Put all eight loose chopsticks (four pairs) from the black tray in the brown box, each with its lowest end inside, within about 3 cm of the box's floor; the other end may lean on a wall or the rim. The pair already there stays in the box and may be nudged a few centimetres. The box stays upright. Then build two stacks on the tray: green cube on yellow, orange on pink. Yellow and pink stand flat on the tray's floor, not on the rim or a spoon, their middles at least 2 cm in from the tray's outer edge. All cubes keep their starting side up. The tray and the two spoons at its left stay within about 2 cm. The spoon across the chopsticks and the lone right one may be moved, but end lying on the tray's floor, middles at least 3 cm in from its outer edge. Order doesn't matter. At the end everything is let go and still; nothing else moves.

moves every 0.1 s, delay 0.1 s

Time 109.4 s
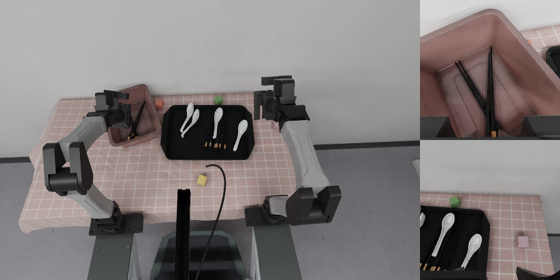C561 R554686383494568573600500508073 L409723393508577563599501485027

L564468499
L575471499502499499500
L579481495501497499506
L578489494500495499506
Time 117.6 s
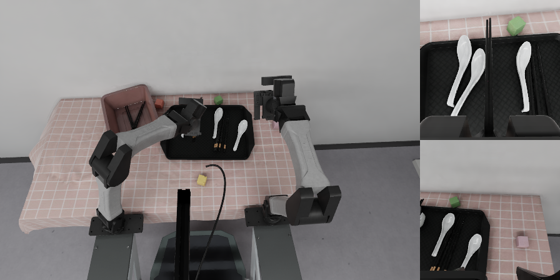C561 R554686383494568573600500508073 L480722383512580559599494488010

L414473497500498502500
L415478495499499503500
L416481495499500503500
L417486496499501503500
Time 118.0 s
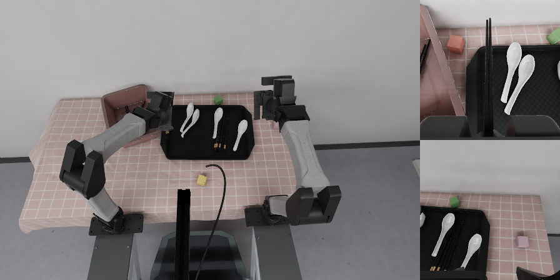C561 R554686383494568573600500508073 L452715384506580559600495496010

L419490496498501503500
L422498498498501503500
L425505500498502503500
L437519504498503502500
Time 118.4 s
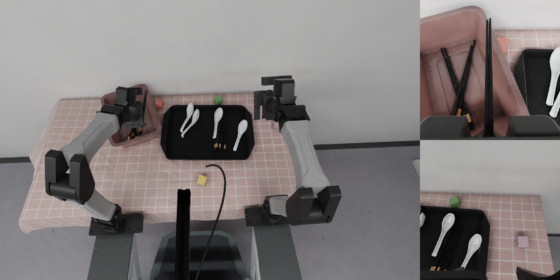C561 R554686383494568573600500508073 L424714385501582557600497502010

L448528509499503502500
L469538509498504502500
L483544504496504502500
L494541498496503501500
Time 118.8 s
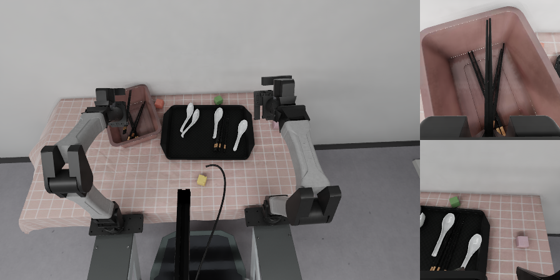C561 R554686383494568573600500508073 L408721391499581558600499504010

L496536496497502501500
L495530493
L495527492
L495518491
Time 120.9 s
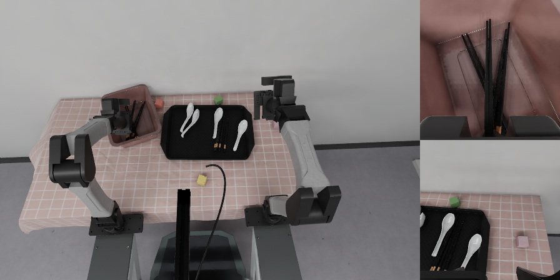C561 R554686383494568573600500508073 L406735390499583555600500501010

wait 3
R507498500
R514495500
R526489499
R534484500
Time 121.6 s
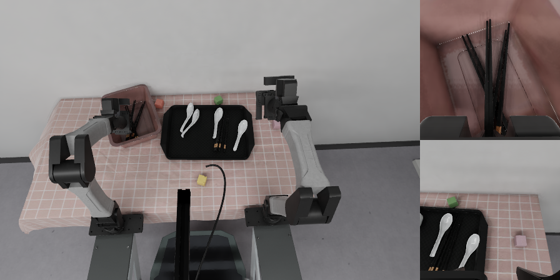C561 R557686382496569573600500506073 L406735390499583555600500501010

R528483502 L500500500500500499517
R518488504501496499500 L500500500500500499517
R506496503499495500500 L500493501502500500511
R502500503499496500500 L501486502504500500500
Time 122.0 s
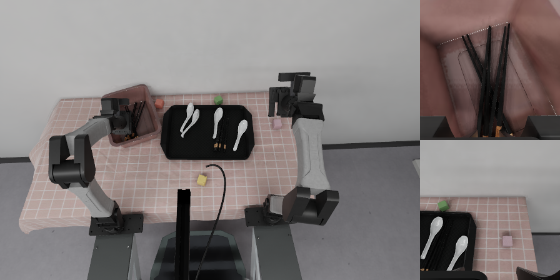C561 R566681382497567574600500504073 L406735390500583555600500501028

R500500503499497500500 L501472504508500500500
R501500503 L501463506511500500500
R501500503 L501465504508500500500
R501500502 L502472502505500500500
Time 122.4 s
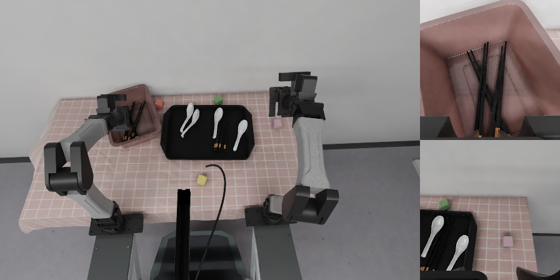C561 R566681382495568574600500506073 L406723392499576565600500501027

R501500502 L518477498500502500500
L534474498499503500500
L556471500501503500500
L571470501503502499500
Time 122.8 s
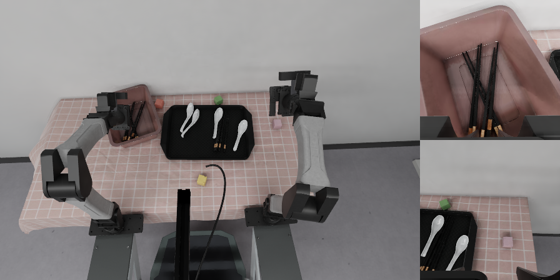C561 R566681383495568573600500507073 L415718389503578562600500496027

L575478497502500499505
L574485495501498499505
L573492495500496500505
L574498496499495500500
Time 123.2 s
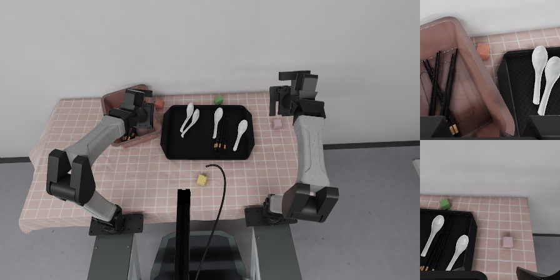C561 R566681383495568573600500507073 L439713387508577563599498489031

L575507496498495500500
L574511494497495501500
L574511495498495501506
L575510496499495500506
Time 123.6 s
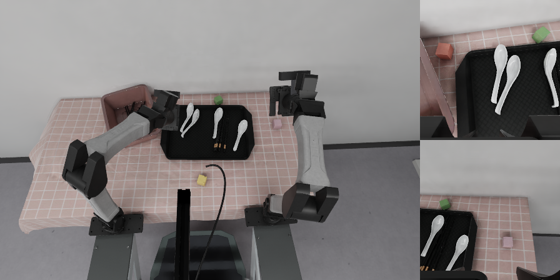C561 R566681383495568573600500507073 L464713384510579560599498486032

L575513496499496500505
L575516495499496500500
L574522494499497501500
L573526493499497501500
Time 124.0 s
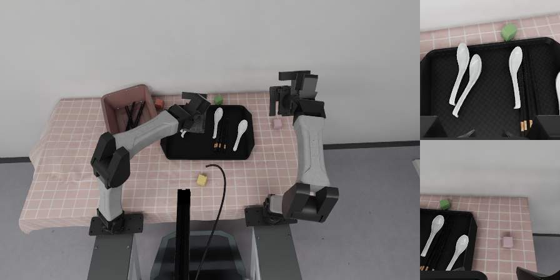C561 R566681383495568573600500507073 L493716381512581558599497485037

L567535493499498501500
L563542493499498500500
L544548495
L529552496498498502500
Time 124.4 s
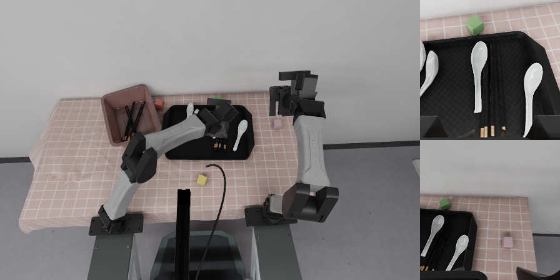C561 R566681383495568573600500507073 L513726379513581557599495483037

L516544498
L510534501
L507522501
L504519499
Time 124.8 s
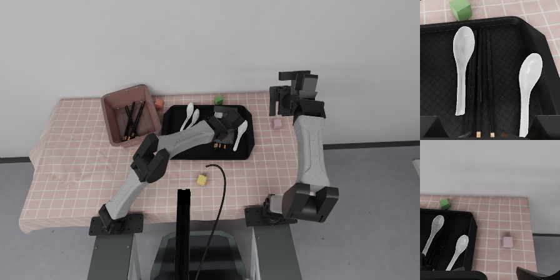C561 R566681383495568573600500507073 L516733379513582556599495484037

L502520497500499503500
L501520497500499503500
L500521496499499504500
L498522495499499505500
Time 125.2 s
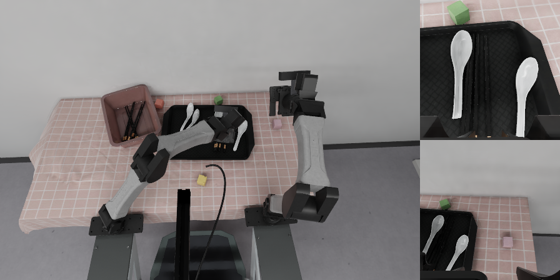C561 R566681383495568573600500507073 L517733380515581557598493484037

L498521496498499504500
L498515497499499503500
L500506497
L501500498
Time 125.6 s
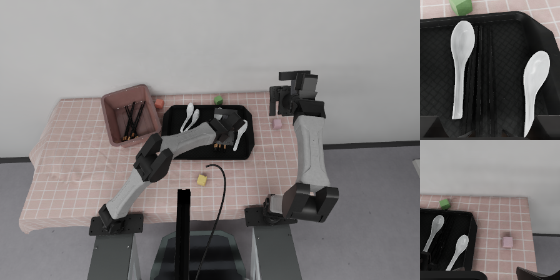C561 R566681383495568573600500507073 L517738380511582556599497486037

hold
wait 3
L499502500499500501500
L498505499
L498508500499500502500
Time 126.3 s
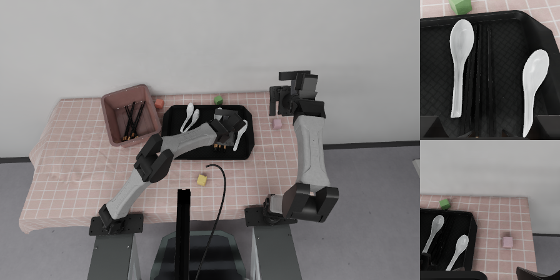C561 R566681383495568573600500507073 L517738379510582556599497486037

L498511500
L498513499498500502500
L498512499498500502500
L499509500
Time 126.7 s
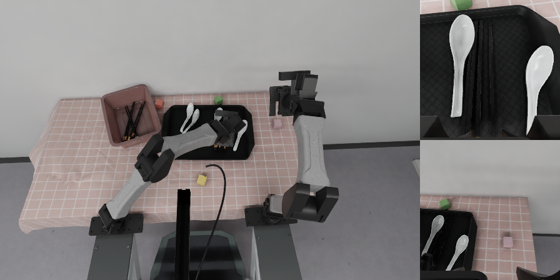C561 R566681383495568573600500507073 L516741379509583556599499486037

L499505500
L500504500
L500502500
L500502501
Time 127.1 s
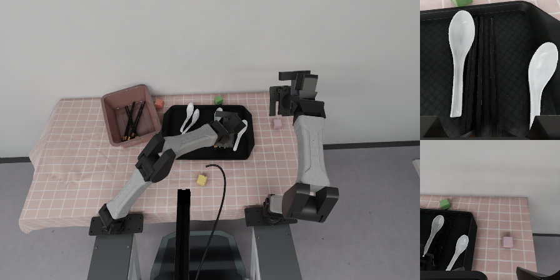C561 R566681383495568573600500507073 L516742379509583555599499486037

L500502500
L500502500
hold
hold
hold
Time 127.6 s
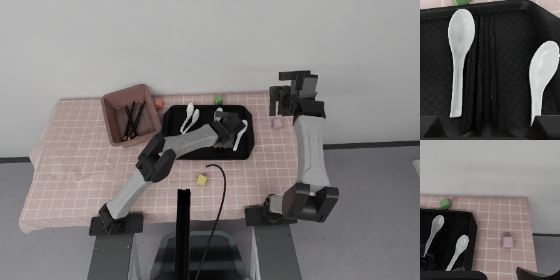C561 R566681383495568573600500507073 L516742379508583555599500486037

hold
L502500500500501500471
L502500500500501500471
L502500500500501499483
L502500500
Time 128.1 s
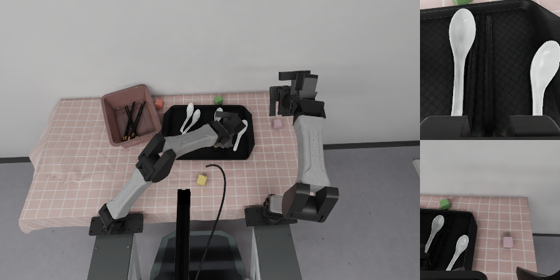C561 R566681383495568573600500507073 L516742379508583555599500486010

hold
hold
L503492501501500498500
L503485502502500497500
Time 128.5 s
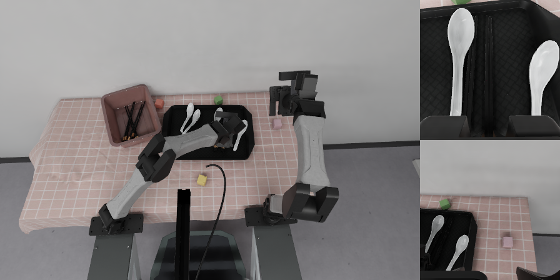C561 R566681383495568573600500507073 L516742379509583555599499485010

L505468503504500495500
L506452505505500492500
L505445504506500491500
L503438504506500491500
L485433503506499493500
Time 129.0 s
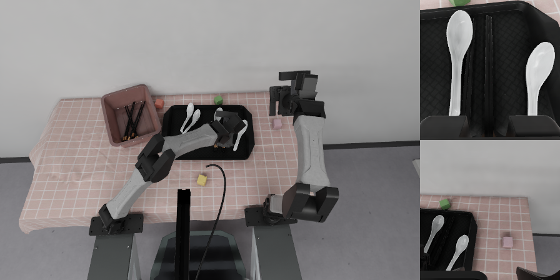C561 R566681383495568573600500507073 L517740378511583555599497485010

L467434502504498495500
L443439501503498497500
L426445505502497499500
L416452508502497500500
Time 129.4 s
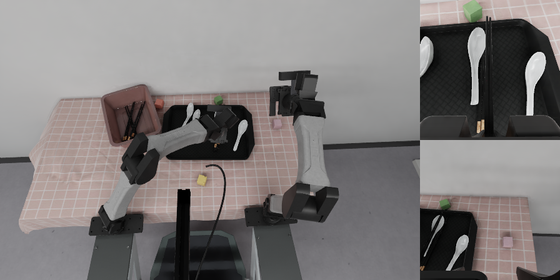C561 R566681383495568573600500507073 L503725376512583555599495486010

L416456509502499500500
L417461506502500500500
L418465505502502500500
L418468505502502500500
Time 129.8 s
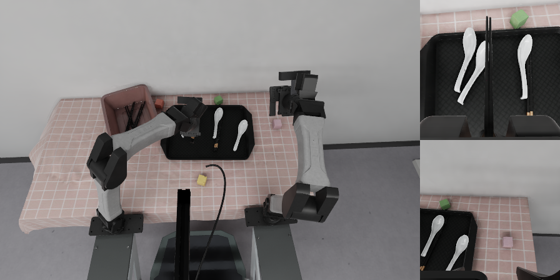C561 R566681383495568573600500507073 L479717378509584553599496490011

L417470505501503500500
L418475505501503501500
L418479503501504502500
L419487502500504503500
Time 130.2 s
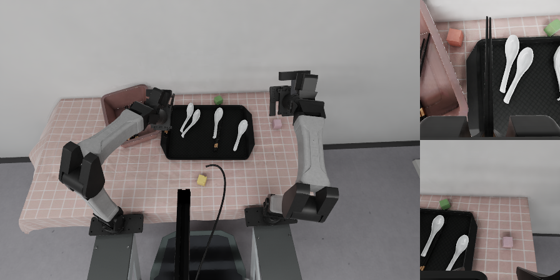C561 R566681383495568573600500507073 L448711381507585553600496494011

L420493502499505503500
L424503506499505503500
L428511508499505503500
L443525513500506503500
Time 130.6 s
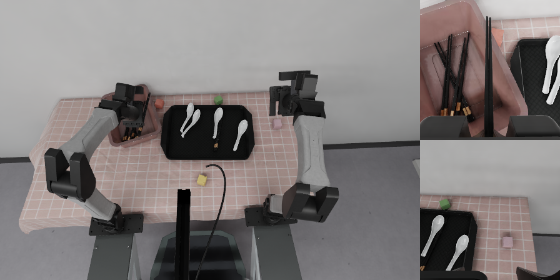C561 R566681383495568573600500507073 L425712383505586550600497496011

L455539519500506503500
L472548513497506503500
L483546507496504503500
L491535503498503502500
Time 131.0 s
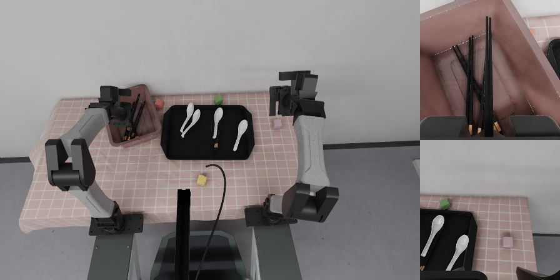C561 R566681383495568573600500507073 L411724390505586550600498493011

L494528501
L494524497
L493522495
L493514495
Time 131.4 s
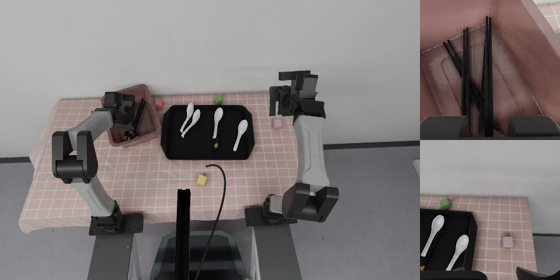C561 R566681383495568573600500507073 L411734392506586550599498490011

L493506495
L493501496
L493499497
L493500497
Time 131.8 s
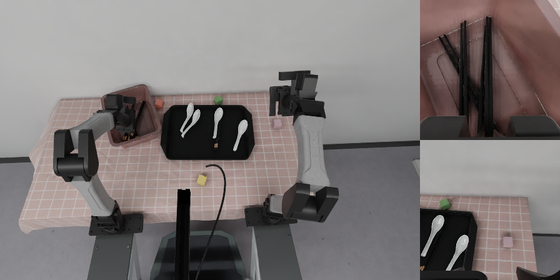C561 R566681383495568573600500507073 L411737391507587549599498490011

L493500497
L493499497
L495497499
L497496500
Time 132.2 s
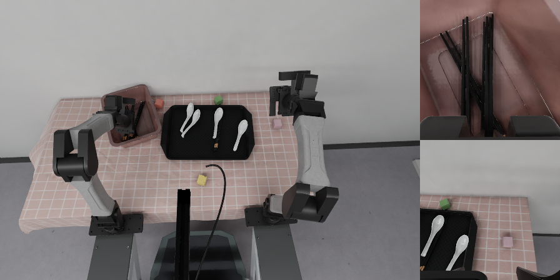C561 R566681383495568573600500507073 L410738391506587548600499490011

L499495500
L499495500
L499495501
L499495501
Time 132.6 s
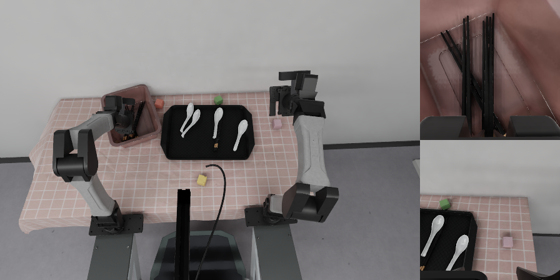C561 R566681383495568573600500507073 L410738390506587548600499490011

L500495501
L500496501
L500498500
hold
hold
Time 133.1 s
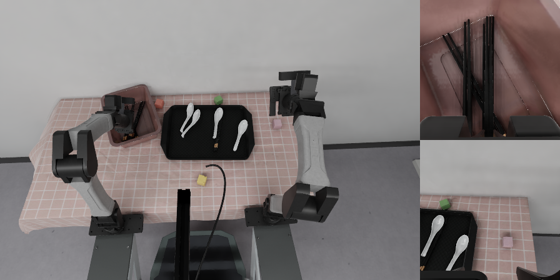C561 R566681383495568573600500507073 L410737391506587549600499490011

hold
L500500500500500500517
L500500500500500500517
L500500500500500500511
hold
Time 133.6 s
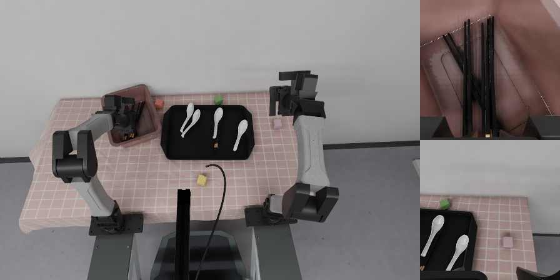C561 R566681383495568573600500507073 L410737391506587549600499490028

hold
hold
hold
L500494501502500500500
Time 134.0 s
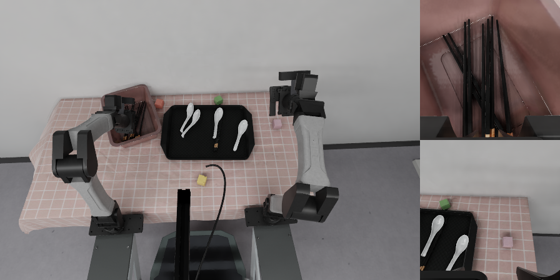C561 R566681383495568573600500507073 L410737391506587549600499490027

L500487502504500500500
L500472505508500500500
L500461508511500500500
L500461504510500500500
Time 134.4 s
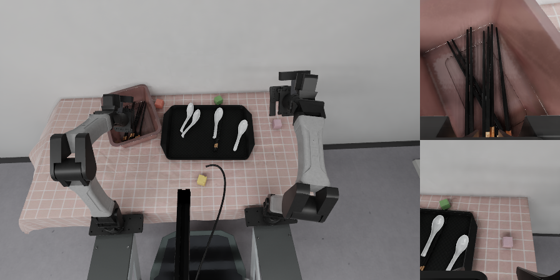C561 R566681383495568573600500507073 L409731391506584554600500490027

L501468499506500500500
L512474489
L523475483499502500500
L544475482
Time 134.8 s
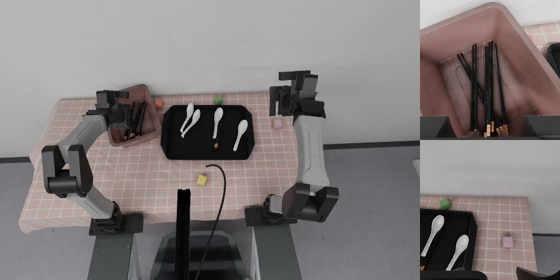C561 R566681383495568573600500507073 L410721389505581559600501490027

L563477484501502498500
L574485487501501497500
L575493489500498497500
L575497494500496497500
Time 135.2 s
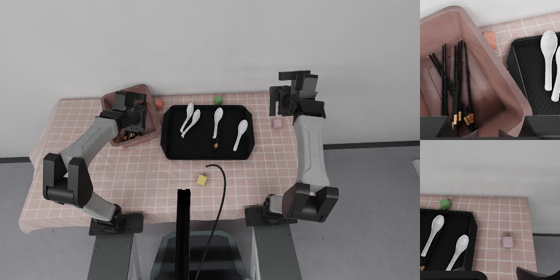C561 R566681383495568573600500507073 L431716382509581558598501482027

L576499499501495497500
L577506502500495497500
L577512501498495498500
L577515501498495498500
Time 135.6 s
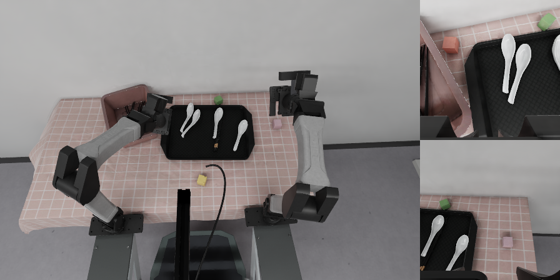C561 R566681383495568573600500507073 L459716380512581557598500480027

L578515502499495498500
L577516501500496498500
L576518502500496498500
L574523502499497498500
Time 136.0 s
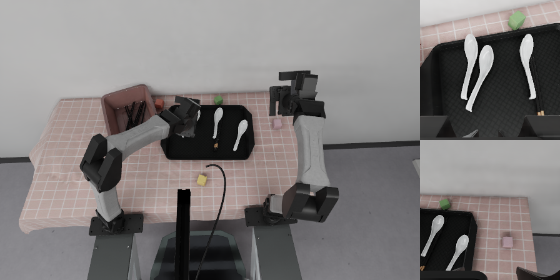C561 R566681383495568573600500507073 L484721380513581557598499479027

L572527504499497498500
L562532504499497498500
L552535505499498498500
L535532504
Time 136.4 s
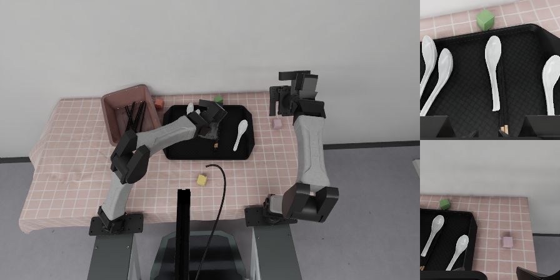C561 R566681383495568573600500507073 L502727381514581557598498479027

L523528504
L515523504
L513521504
L512517503
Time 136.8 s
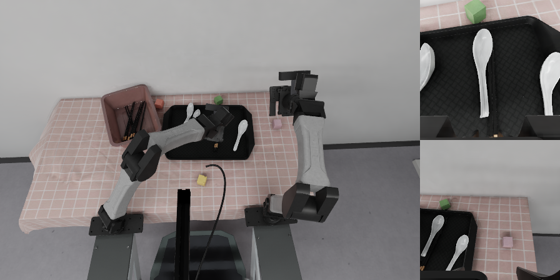C561 R566681383495568573600500507073 L507734382513582556598498480027

L509517500
L507517499
L507517499
L508517499
L508517499
